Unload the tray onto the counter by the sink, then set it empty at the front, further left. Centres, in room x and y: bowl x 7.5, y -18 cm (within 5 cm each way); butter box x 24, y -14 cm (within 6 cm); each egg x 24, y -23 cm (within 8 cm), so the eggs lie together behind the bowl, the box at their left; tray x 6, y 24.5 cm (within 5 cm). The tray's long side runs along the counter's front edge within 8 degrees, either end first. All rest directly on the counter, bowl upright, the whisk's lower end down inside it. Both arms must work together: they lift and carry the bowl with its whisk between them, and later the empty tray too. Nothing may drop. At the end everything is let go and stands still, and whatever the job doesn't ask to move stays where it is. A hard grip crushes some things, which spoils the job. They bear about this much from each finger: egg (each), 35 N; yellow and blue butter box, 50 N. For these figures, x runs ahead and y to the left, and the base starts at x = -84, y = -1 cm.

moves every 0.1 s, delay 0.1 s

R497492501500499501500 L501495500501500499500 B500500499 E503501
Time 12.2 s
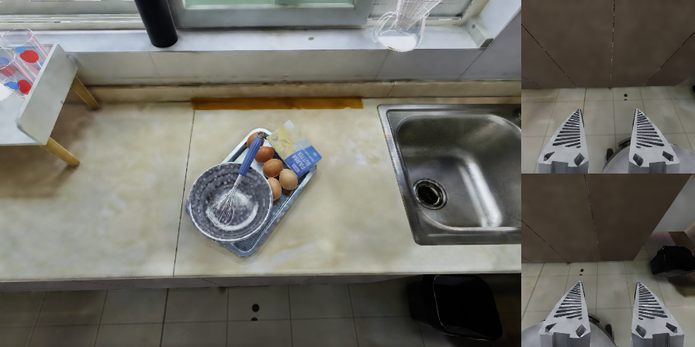C563 R564699183500585553600500499119e553596062 L448699181499585552600502500118e438596060 E500533

R495485502499498503500 L502490501501500498500
R490473503499495505490 L504484500501499496493
R489463505499494507490 L506479500502499494493
R487452507499493508485 L509472500503499492488
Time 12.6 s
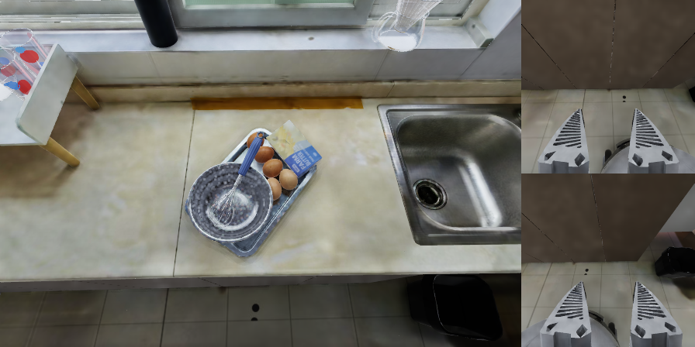C563 R560691184493585552600505504111e556597063 L448694182501584554600498501113e438596059 E500533

R485446508498492509491 L510467500503499491492
R484442510498492509485 L510463500503499490487
R487441509499492509490 L511460501504498489491
R493464507499495505495 L508476500502499494500
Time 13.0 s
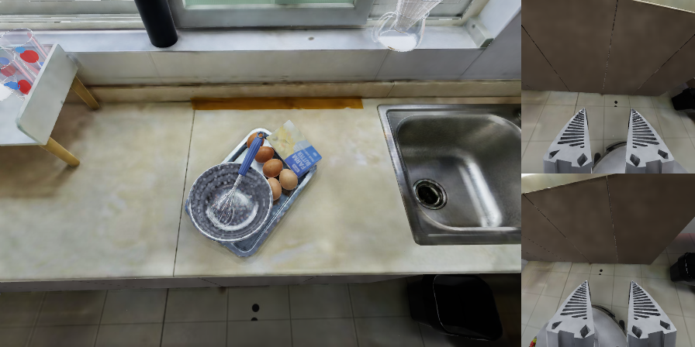C563 R553671186476584548597519514090e565597069 L451681183510581558599486502096e437595054 E500533

R496458505498493505491e571487527 L509476499502499494491
R492445506497491507490e578479536 L511466500503499491491
R488433508497489510483e576472542 L512458502504499489486
R483426508497488512489e570466546 L513458502504499489491
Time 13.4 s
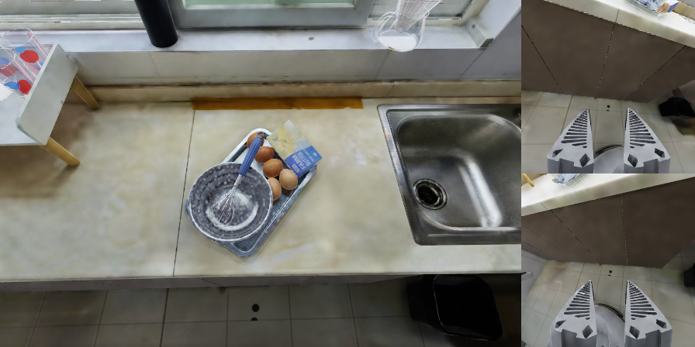C563 R548661187467583545594526520077e581595075 L453670183516578561597477503084e438595051 E500533

R477424507497487513481e560463546 L512458502504498489486
R476428506498487513486e548463543 L512458501504498489491
R482448507502501510488 L513458502504499489486
R482466504504515508500 L513457503504499489491e505500499
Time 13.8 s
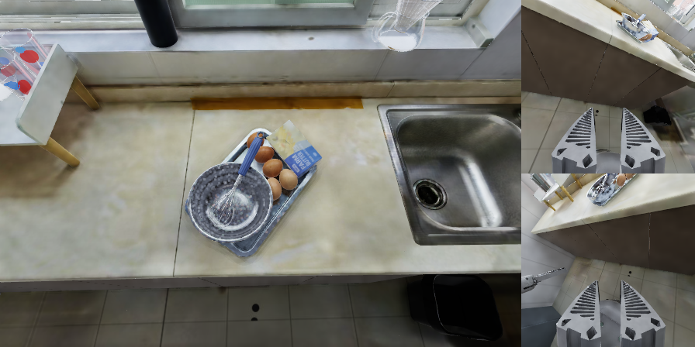C563 R536633189445576535583545533049e601585088 L457652184526570566592462504062e441595049 E500533

R475480493504522508492 L513455505505499489486e498500498
R472485489503523509495e484517441 L509456504505498490491
R470488487503523510492e476515438 L507461503504498492487
R471491486503523509495 L505466501503499493493
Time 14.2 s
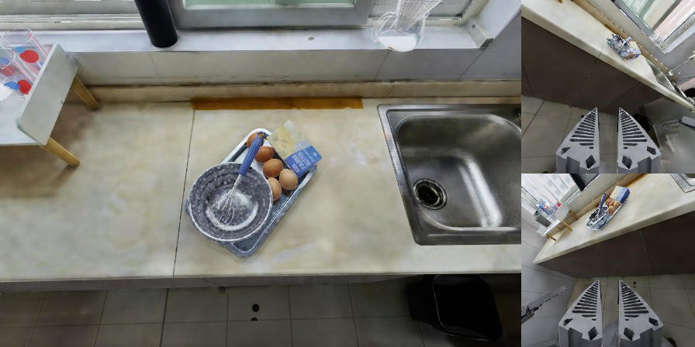C563 R528623189451567556585552512039e595590073 L463634186536561571585447503043e440594049 E500533

R473494486503521508494 L504473500502499494491e488497497
R475495487503518508500 L503477501502499495500
R483498490502513506500 L501483502502499496495
R488499492500509505500 L503486502502500497500
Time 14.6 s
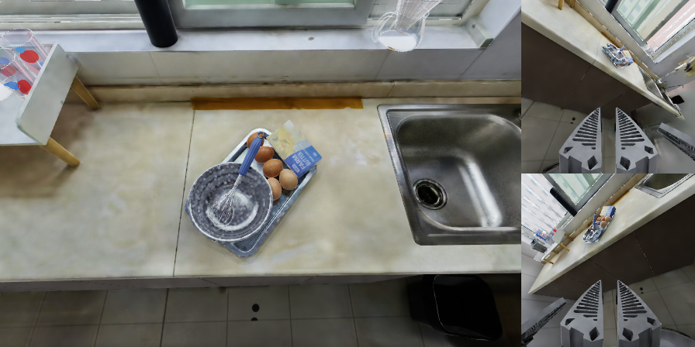C563 R518621185462560571580559493032e580594053 L464624186539556573580440503032e437593048 E500533

R495499496500505502500 L503492501e492498498
R498500498 L501496501e492498498
hold
hold
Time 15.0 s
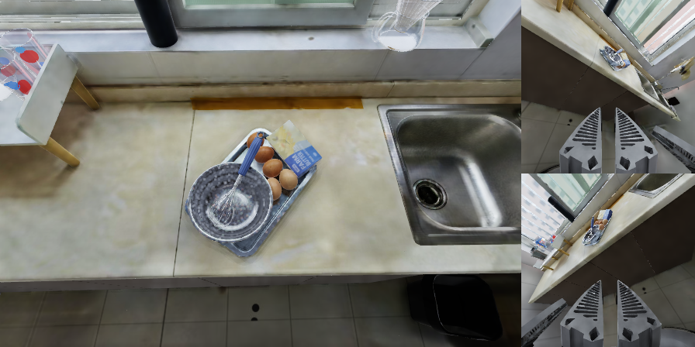C563 R516620184465558573578562488032e575594048 L465621187540554574579439501031e436593048 E500533

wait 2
B505500500
B510500500
B515500500
B519501500
B521501500
B522501500
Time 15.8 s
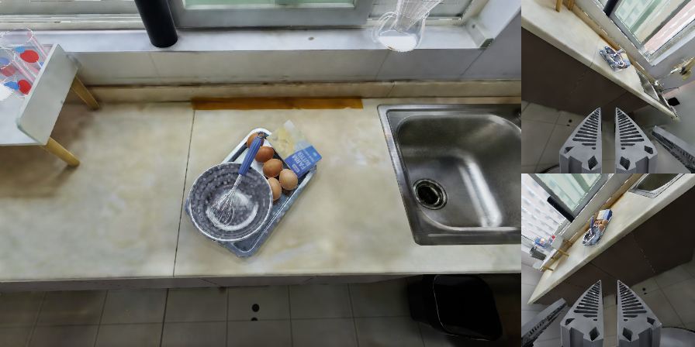C563 R516621186465558573578562488032e575594050 L465621189541554574579438501031e435593050 E500533

B522501501
B522501501
B522501501
B522501500
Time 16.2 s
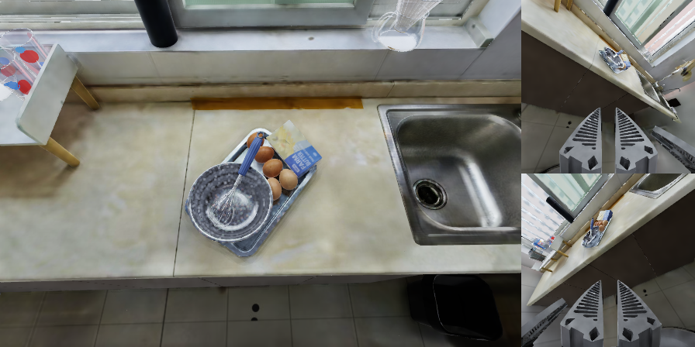C563 R516621191465558573578562488032e575594055 L465621194541554574579438501031e435593055 E500533

B522502500
B522502500
B522502501
B522502501
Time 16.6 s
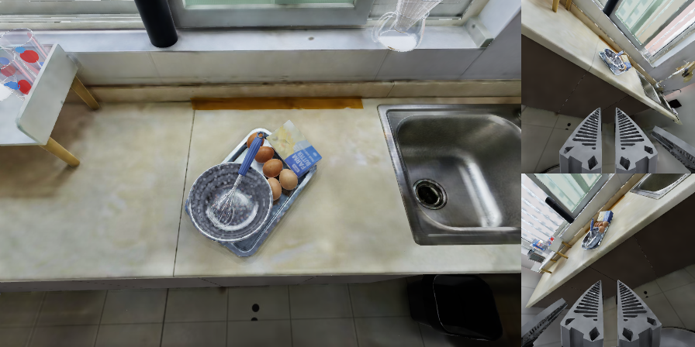C563 R516621196465558573578562488032e575594060 L465621199541554574579438501031e435593060 E500533

B522502501
B522502501
B522502501
B522502501
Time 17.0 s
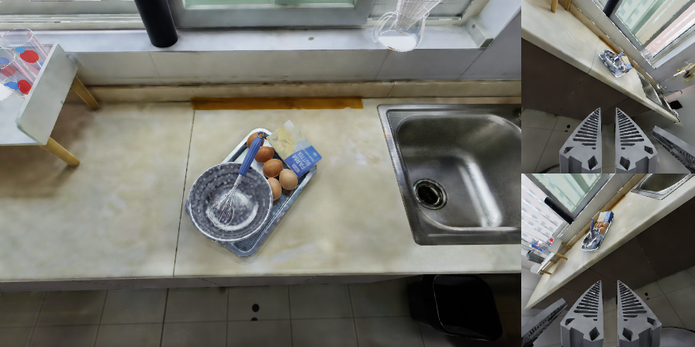C563 R516621201465558573578562488032e575594065 L465621204540554574579438502031e435593064 E500533

B522502501
B522502501
B523502501
B523502501
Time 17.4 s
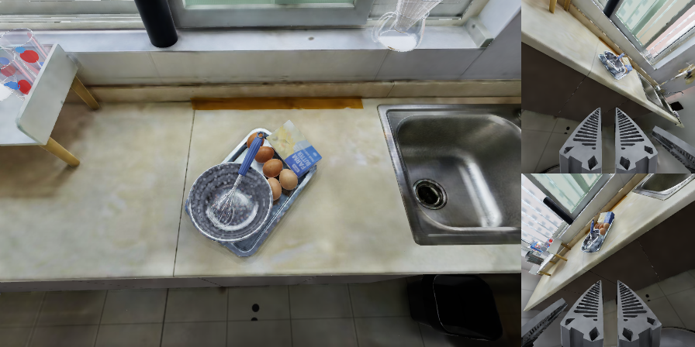C563 R515621206465558573578562488032e575594070 L464621209540554574579438502031e435593069 E500533

B523502501
B522502500
B522502500
B522502501
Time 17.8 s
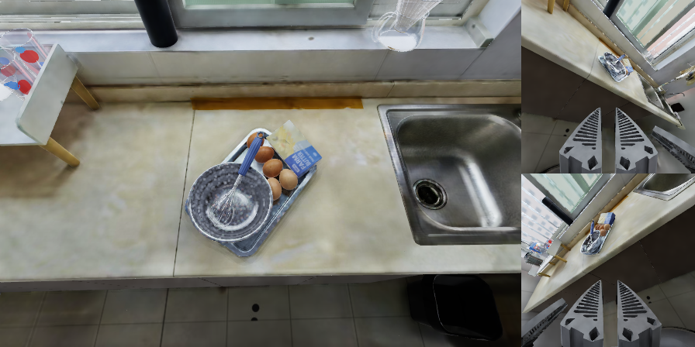C563 R515621211465558573578562488032e574594075 L464621214540554574579438502031e435593074 E500533

B522502501
B522502501
B522502501
B522502501
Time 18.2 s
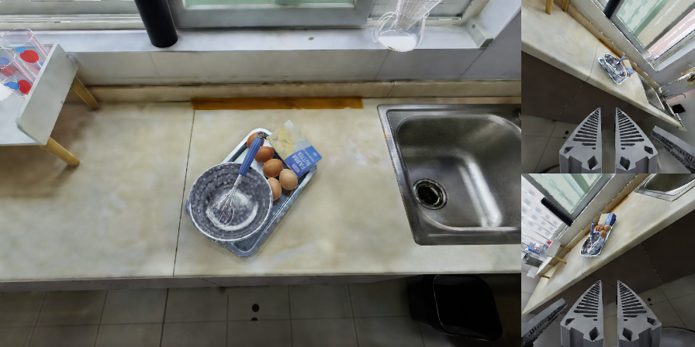C563 R515621216465558573578562488032e574594080 L463621218540554574579438502031e434593079 E500533

B522502501
B522502501
B522502501
B522501501
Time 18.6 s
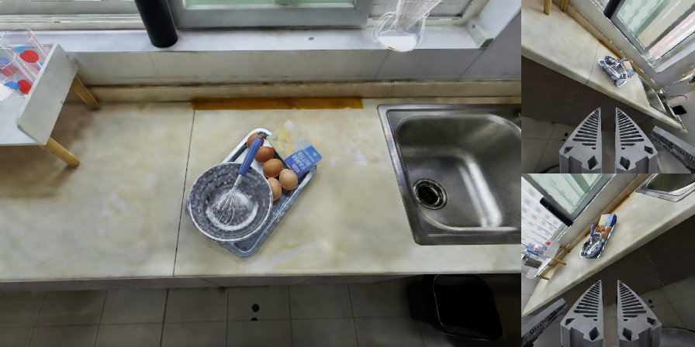C563 R514621221465558573578562488032e574594085 L463621223540554574579438502031e434593084 E500533

B522501501
B522502501
B522502500
B522502501
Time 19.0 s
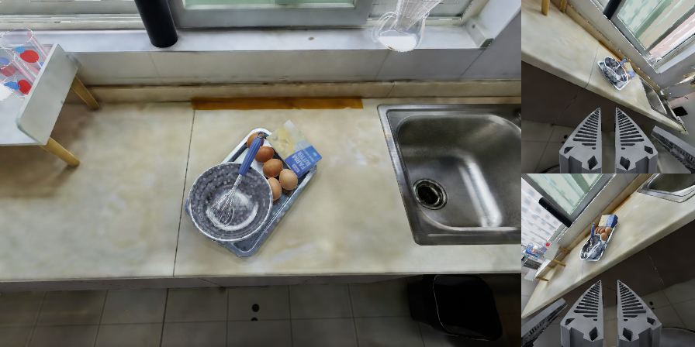C563 R514621226465558573578562489032e574594090 L463621228540554574579438502031e434593089 E500533

B522502501
B522502501
B522502501
B522502501
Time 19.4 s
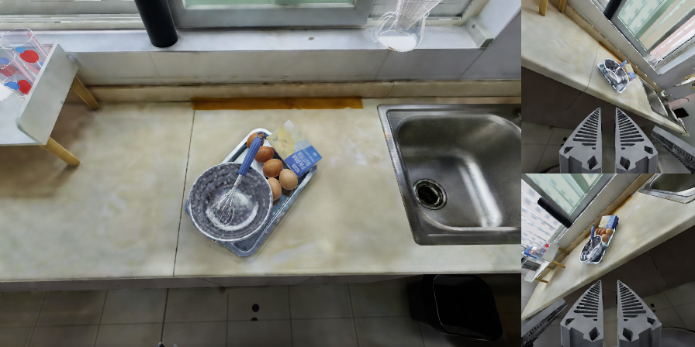C563 R513621230465558573578562489032e574594095 L462621233540554574579438502031e434593093 E500533

B522502501
B522502501
B522502501
B523502501
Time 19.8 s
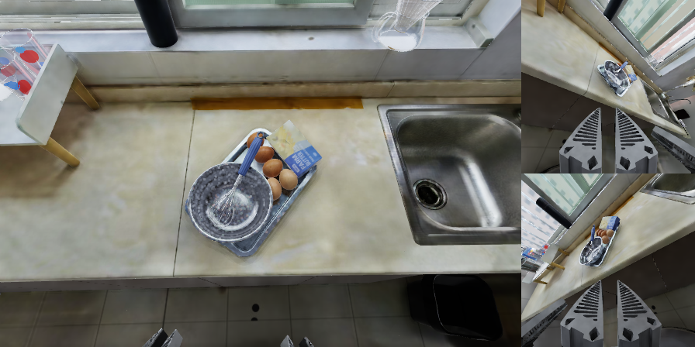C563 R513621235465558573578562489032e573594100 L462621238540554574579438502031e434593098 E500533

B523502501
B523502500
B522502500
B522502501
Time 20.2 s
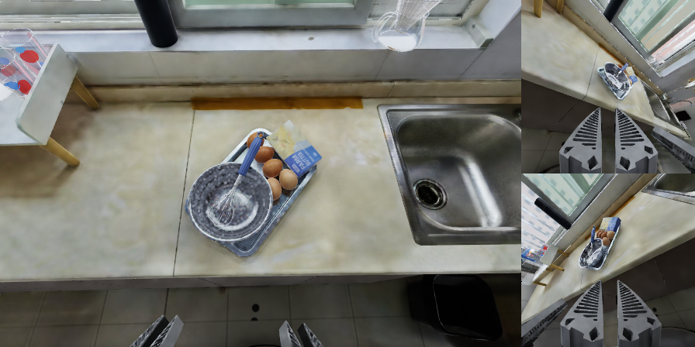C563 R513621240464558573578562489032e573594105 L462621243540554574579438502031e433593103 E500533

B522502501
B522501501
B522501501
B522501501
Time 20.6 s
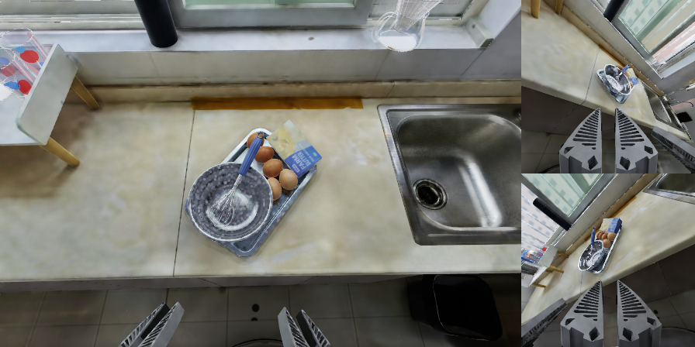C563 R512621245464558573578562489032e573594110 L461621247540554574579438502031e433593108 E500533

B522502501
B522502501
B522502501
B522502501
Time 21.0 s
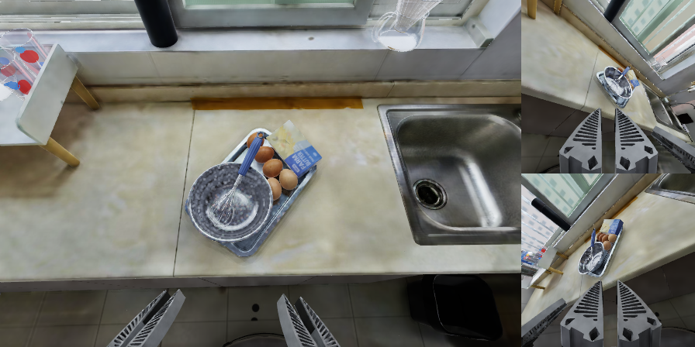C563 R512621250464558573578562489032e573594115 L461621252540554575579438503031e433593113 E500533

B522502501
B522502500
B522502501
B522502501
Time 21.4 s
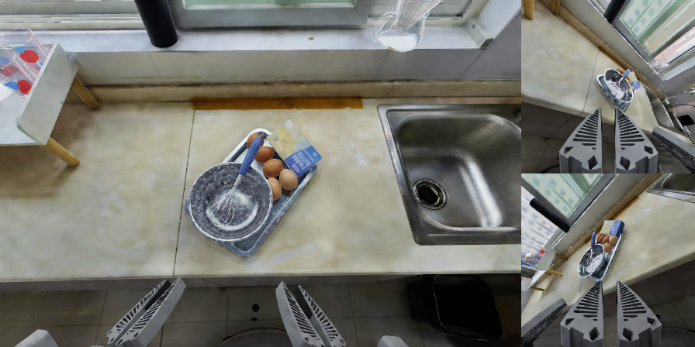C563 R512621255464558573578562489032e573594120 L460621257539554575579438503031e433593118 E500533

B522502501
B522502501
B522502501
B522502501
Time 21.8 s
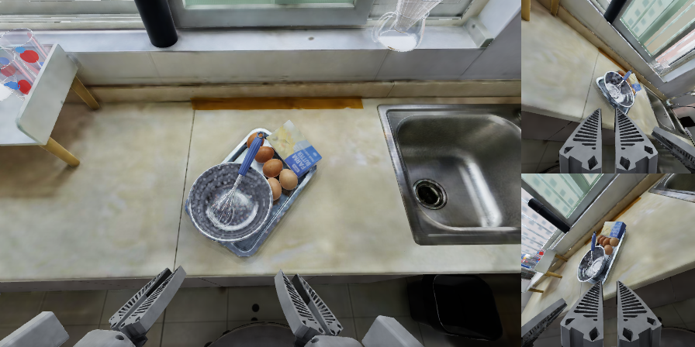C563 R511621260464558573578562489032e572594125 L460621262539554575579438503031e433593122 E500533

B523502501
B523502501
B523502500
B522502500
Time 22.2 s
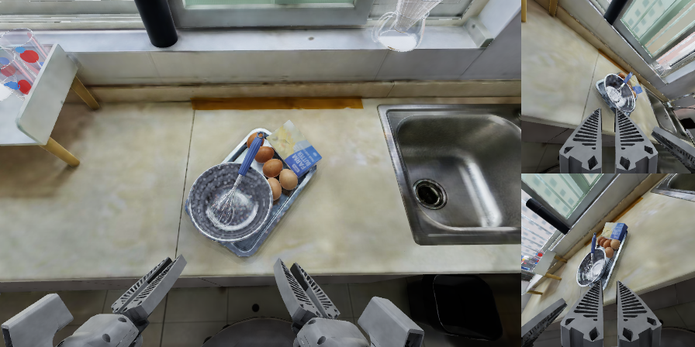C563 R511621265464558573578562489032e572594130 L460621267539554575579438503031e432593127 E500533

B522502501
B522502501
B522502501
B522502501
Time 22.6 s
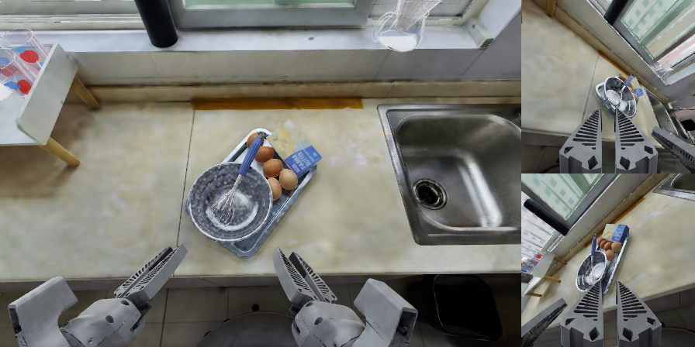C563 R510621270464558573578562489032e572594135 L459621272539554575579438503031e432593132 E500533

B522502501
B522502501
B522502501
B522501501
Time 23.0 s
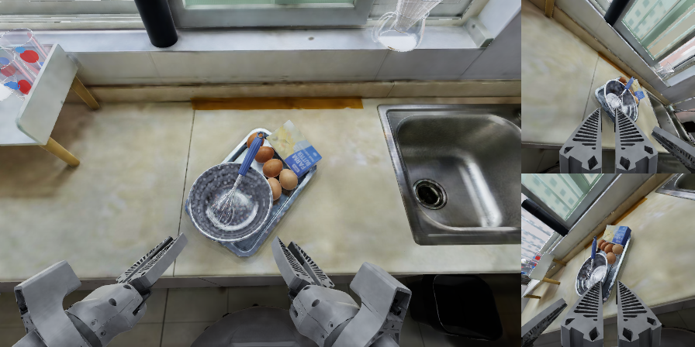C563 R510621275464558573578562489032e571594140 L459621277539554575579438503031e432593137 E500533

B522501501
B522501501
B522502501
B522502500
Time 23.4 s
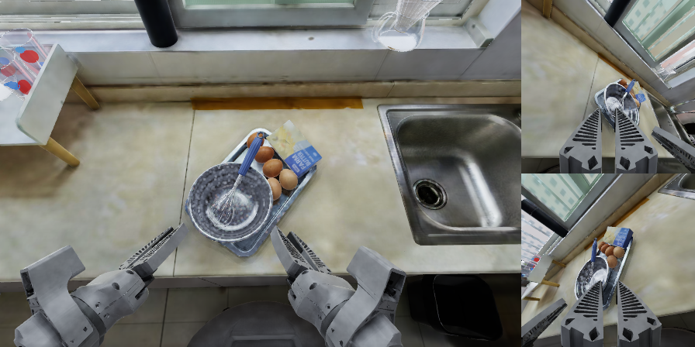C563 R510621280464558573578562490032e571594145 L458621281539554575579438503031e432593142 E500533

B522502500
B517502501
B512502500
B508501500
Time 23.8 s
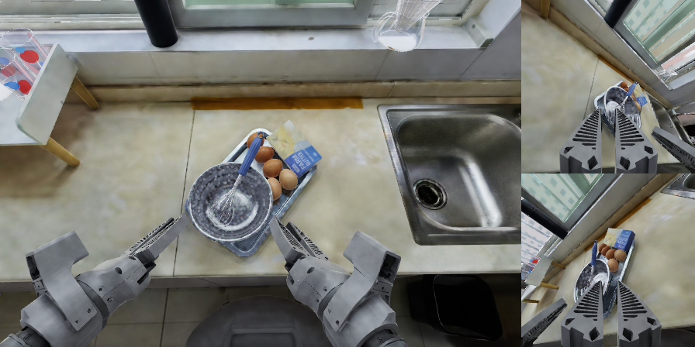C563 R509621284464558573578562490032e571594149 L458621286539554575579438503031e431593146 E500533

hold
hold
hold
hold
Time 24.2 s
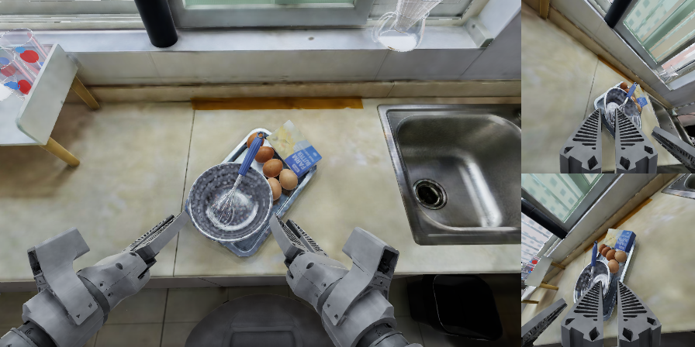C563 R509621285464558573578562490032e571594151 L458621287539554575579438503031e431593148 E500533

hold
R497505508 L502505507
R493510515 L504510515
R491513523 L506513522
R490514526501501501500 L506514525e475497515
R492512523501501501495e482505515 L506512521e472495513
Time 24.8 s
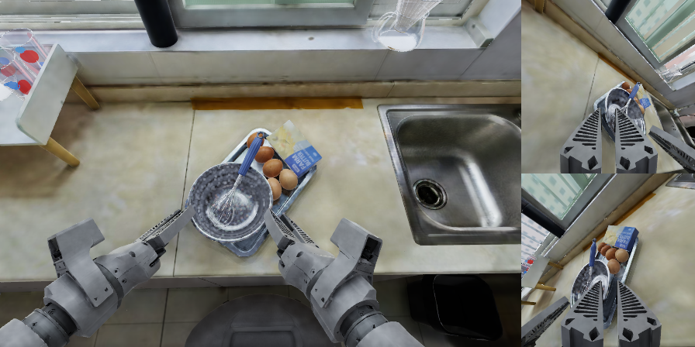C563 R506626291464559572578562489032e568595155 L460626293539554575578438503031e429593151 E500533

R493510518500501500495e482504512 L503512516
R493510515500500500495 L505510513500501501495
R494510514 L505508514500501501495e489499512
R497505509500500500494 L503503510501500500488e491498508
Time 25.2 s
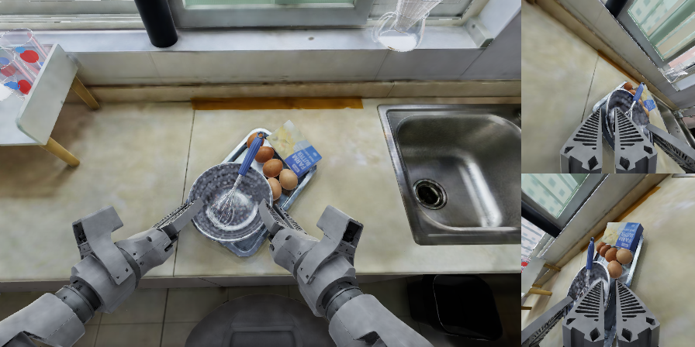C563 R503630297464559573578562489026e563596159 L462630298539554574579438503028e423592154 E500533

R499500504500500500488 L500499505501500500488
R500499502501500500488 L501499501500500500489
R499500501500500500491 L501500500500500500492
R501501500500500500493 L500501500500500500494
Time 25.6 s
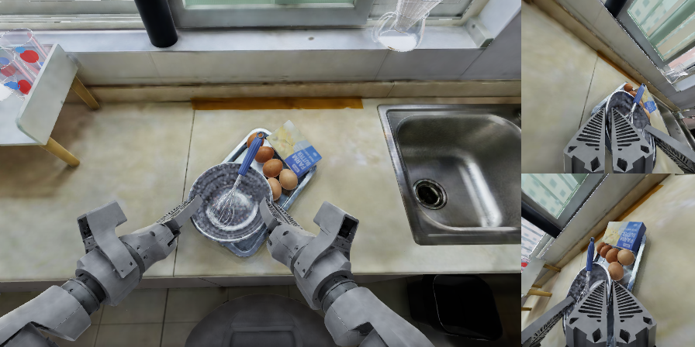C563 R502631299463558573577563489010e563597161 L463631301539554575579438503011e420592156 E500533

R502502500500500500495 L500501500500500501494
R502501500500500500495 L499501500500500501495
R502501500500500500495 L499501500500500501495
R501501500500500499504 L499501500500500500504
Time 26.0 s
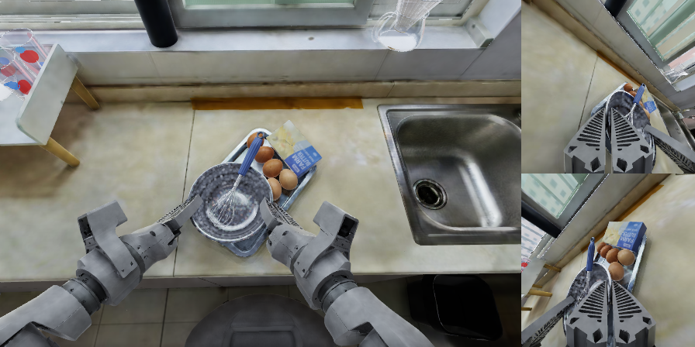C563 R502631299463558573577563489009e563597161 L463631301539554575579438503010e420592156 E500533

hold
hold
hold
R501493499 L499493499
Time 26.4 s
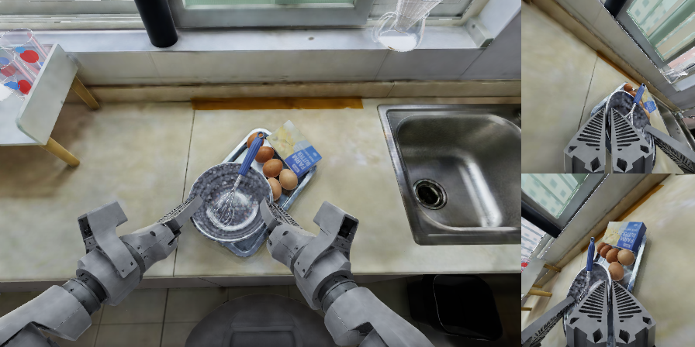C563 R502631299463558573577563489009e563597161 L463631301540554575579438503010e421592156 E500533

R501485498 L499485498
R501471498 L499470498
R501461498 L500460498e494499507
R501465500e482501507 L500464500e486496506
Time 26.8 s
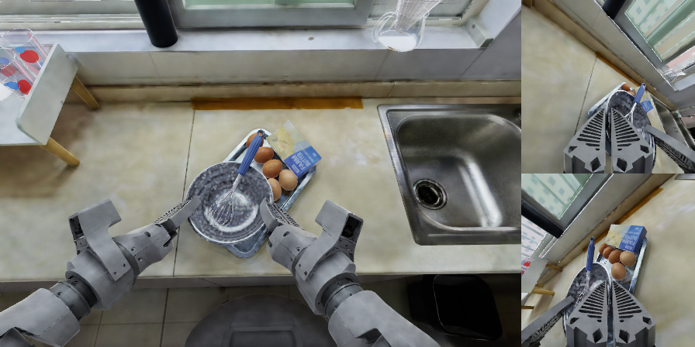C563 R502625297464559572578562489009e562597161 L463625299540555574579438503010e421592157 E500533

R500473501e479500505 L498473501
R499485501 L498484502
R500492502 L498491502e494498502
R500495502 L499495501e494497500
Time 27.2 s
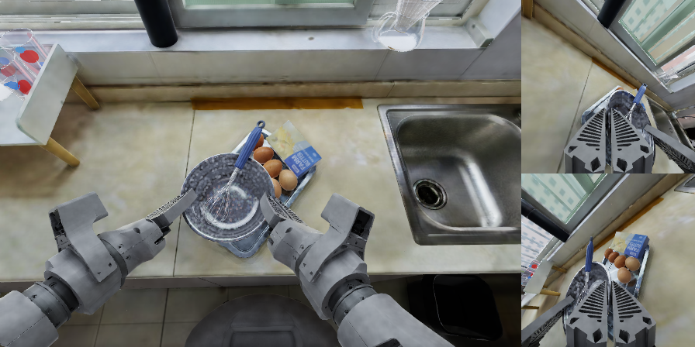C563 R502617296464559572578562489009e557597163 L463617298540554574579439503009e418592158 E500533

R501496502 L499496501
R501496502 L500497501
R501496502 L500497501
R501496502 L500497501
